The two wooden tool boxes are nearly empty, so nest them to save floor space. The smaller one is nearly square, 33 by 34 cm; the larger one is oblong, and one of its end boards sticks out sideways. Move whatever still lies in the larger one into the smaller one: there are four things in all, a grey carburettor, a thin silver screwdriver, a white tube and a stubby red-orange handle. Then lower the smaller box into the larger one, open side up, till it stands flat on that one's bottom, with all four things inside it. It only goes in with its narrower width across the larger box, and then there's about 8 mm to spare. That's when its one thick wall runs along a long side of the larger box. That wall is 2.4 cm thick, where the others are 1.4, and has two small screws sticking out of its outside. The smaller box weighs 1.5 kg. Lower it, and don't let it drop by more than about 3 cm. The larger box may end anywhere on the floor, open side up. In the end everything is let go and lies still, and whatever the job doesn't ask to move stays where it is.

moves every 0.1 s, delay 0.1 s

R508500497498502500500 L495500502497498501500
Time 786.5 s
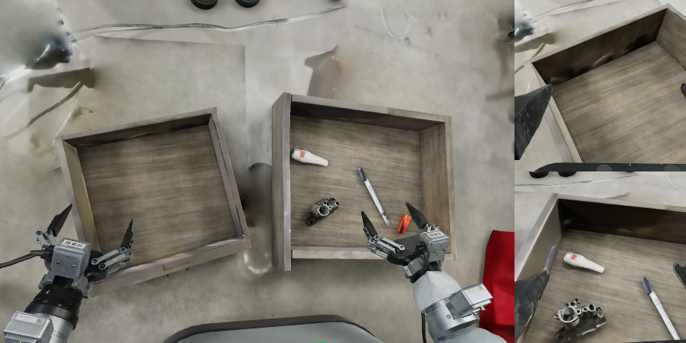C576 R602661255487558581598498518102e633585112 L468665252519559579597501475102e456579112

R517500493497503499500 L490500504495496501500
R526499490495506499493 L488496509495496501491
R530500488492508499493 L487497508494495502491
R531499489491509499490e503493497 L487497509493494502487
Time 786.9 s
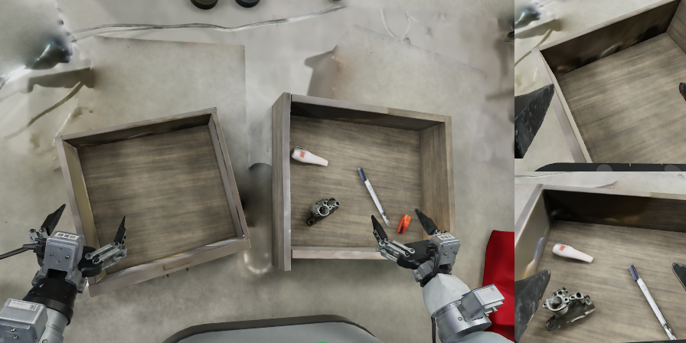C576 R610662252492563577599498511098e633583110 L464666252514566574598501481097e455580114

R531499490491510499493e505496499 L488497509492494502492
R530501490490510499490 L488495510492494502489
R529503491490511500492 L489495509492494501493
R530505493490512501489 L490496509492494501489e484505518
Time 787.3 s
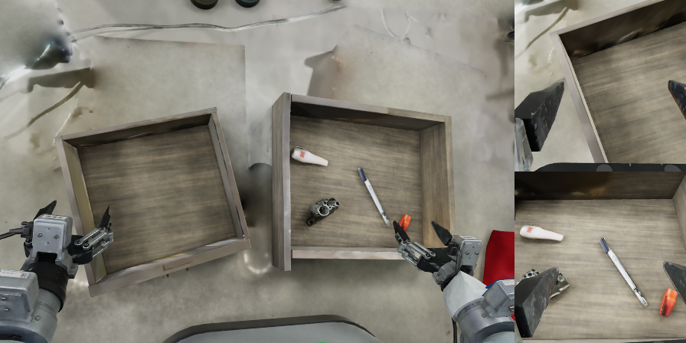C576 R623664246504575566600498497087e634582110 L458667254506576565600501490084e453583118

R530507494489512501492e507514513 L490497509492494501492e479503521
R529509496489512502489e545504524 L492500507491495501489
R526512497489511502492 L492501507491494500493
R524519496489511502489 L490503505491495501490
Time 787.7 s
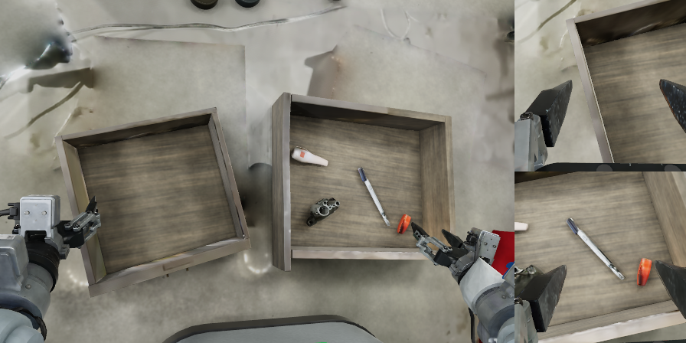C576 R635669243512585551598500478075e640586116 L454666257499584555600500501072e442582128

R522522496489511503492 L490506503491495501493e461475539
R521524498489511503489e531507533 L490507503490494500489e467478540
R520526500489511503492e524510533 L490507504490494500492
R516528501490510504490 L491509504491494500489
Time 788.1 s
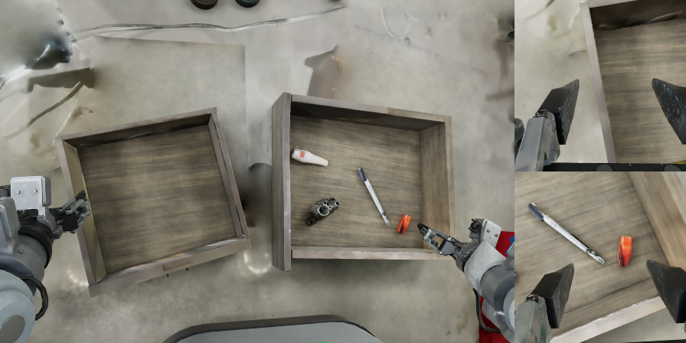C576 R643678241514593533592500461062e653588128 L450668258496591542599500510060e426573144

R514530502492510504493 L492511504491494499492e483490536
R508518502495506502500e513503519 L494507503495497500495e484484528
R506517502496504502495e519497520 L493506503496498501493
R506519502496504502495 L498511499493496499494
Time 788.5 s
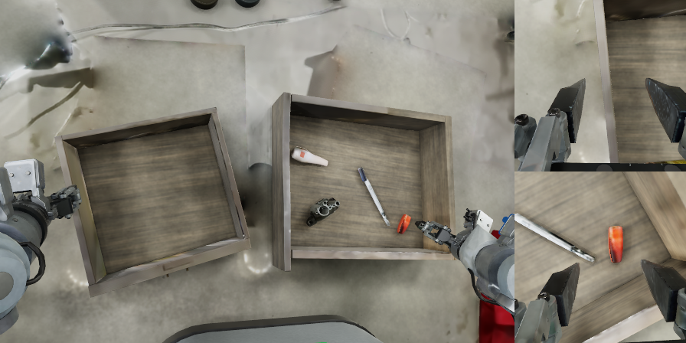C576 R647688241513597522587500451054e657593138 L447671259494594532599500517050e420569156

R506520500495505502500 L496509503495496499500e495498521
R503511501497503502500e517494516 L497505503498498500500e491487519
R502509502e523487516 L497505501497499500493
R504510501499500500500 L500507499497498499493
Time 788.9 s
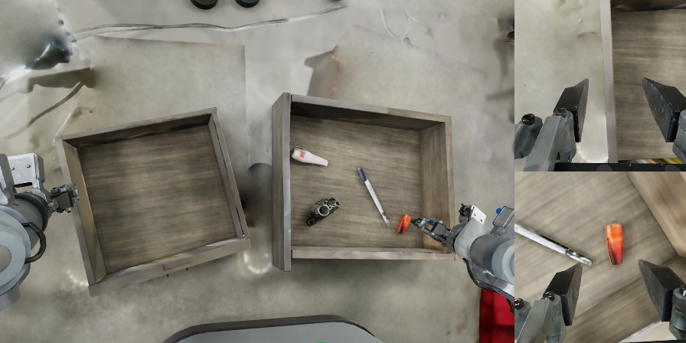C576 R649694242511598517584500446050e661593144 L447674260494596526598500521045e418568162

R500512499 L498506501498497500500e496494513
R501509501499501500500e515491514 L499505500497498500500e493488516
R501508500e520487517 L496504500
R503507500499500500500 L498505500498499500500
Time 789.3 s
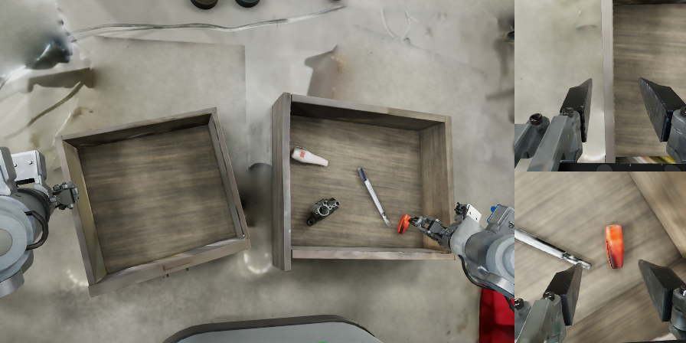C576 R650697242510598516584500445050e666590149 L447676260494597522597500524040e417567167

R500508499 L499505500498498499500
R501507501499501500500e511493513 L499503501e495490513
R500504500e512492512 L498502500e494487512
R502501500 L497501499
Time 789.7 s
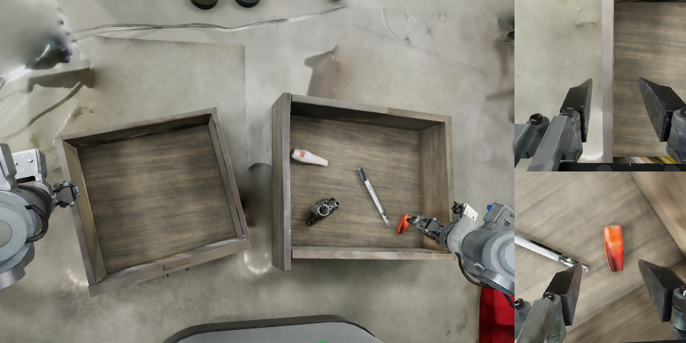C576 R650700242510598514583500444050e670588153 L446678260495598520597500526040e417566169

hold
hold
hold
R502508501
R503517501500499500500
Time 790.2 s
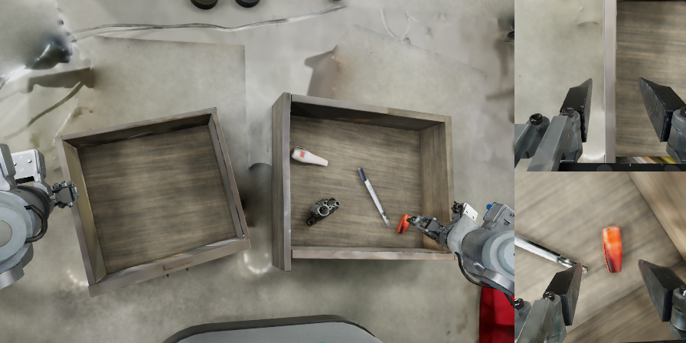C576 R650701242510598514583499445050e671587154 L446678260495598520597500526040e416565170

R504525499500498500500e502502511
R505528499e503502514
R507524499
R504520501
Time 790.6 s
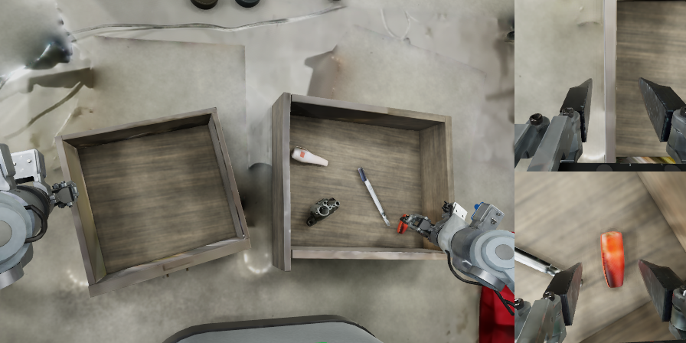C576 R652710243510598515584500446050e671589158 L446678260495598520597500526040e416565170

R501515501
R501511501e502501509
R500505500499499500460e504498508
R501501500499499500460
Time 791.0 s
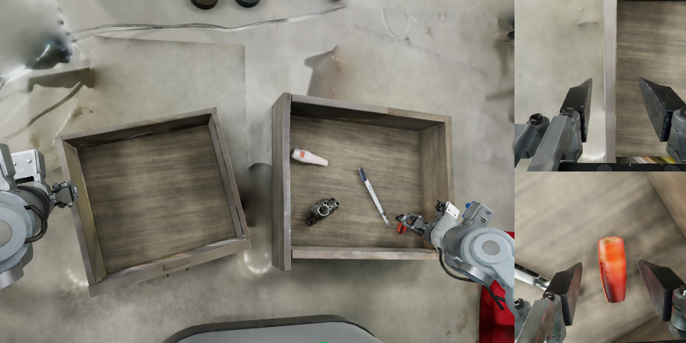C576 R652715243510598515584500446044e670591160 L446678260495598520597500526040e416565170

R500500500500500500461
R501500499500500500479
R500500500500500500479
R500500499500500500479
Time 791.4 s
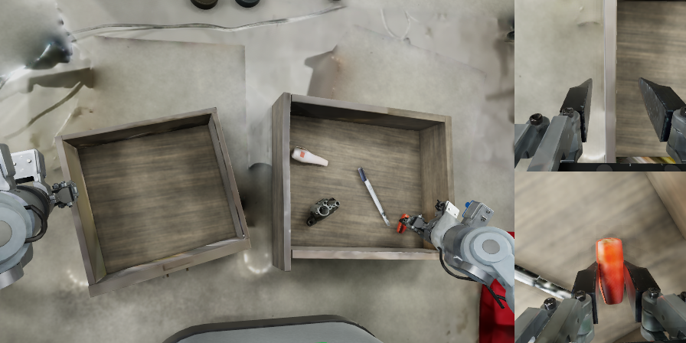C576 R652715243509599514584500446021e671590161 L446678260495598520597500526040e416565170

R500486500
R500472500
R500457503
R498451502
R498469503
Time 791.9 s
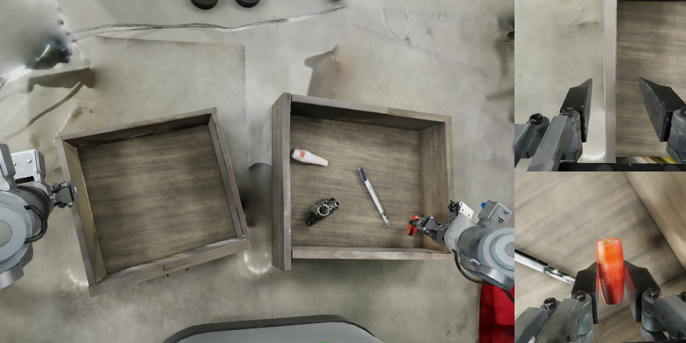C576 R653703243510599513584499446021e675584160 L446678260495598520597500526040e416565170

R498490503e506491503
R498500499e503496504
hold
hold
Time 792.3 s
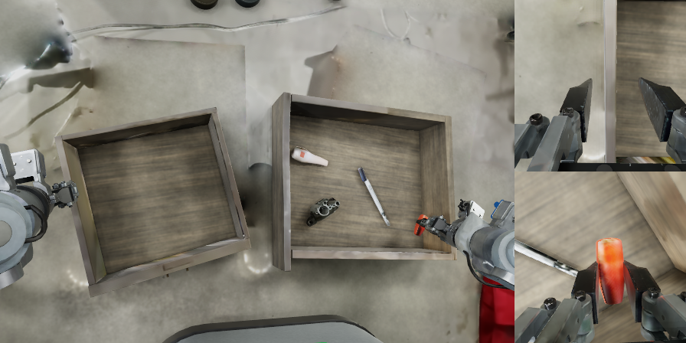C576 R653698243510599514584499446021e678579160 L446678260495598520597500526040e416565170

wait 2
R495483500500498500490
R491468500500495500490
R483466503501494500490
R475473501500494500490
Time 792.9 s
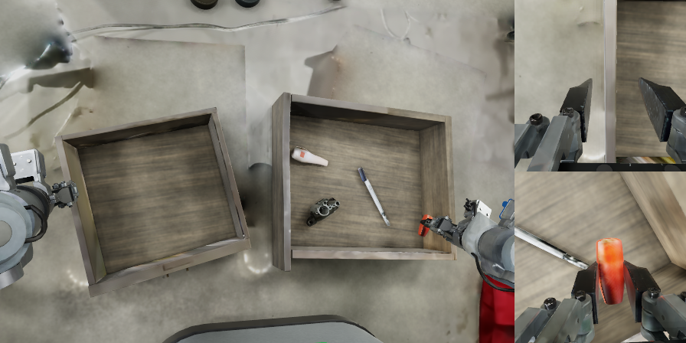C576 R650690243509598515586499450021e680575161 L446678260495598520597500526040e416565170

R468481500500493500490
R466486502500493500490e500504509
R463492501500493501490e497510510
R463494502500492501490
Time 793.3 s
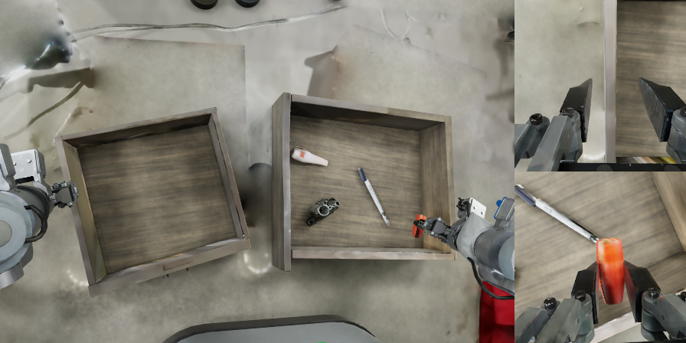C576 R638683243508598515591499458021e680576163 L446678260495598520597500526040e416565170

R462497501500492501490
R463499502501492501490
R463500501500491501490
R463500501500491500490e492516517
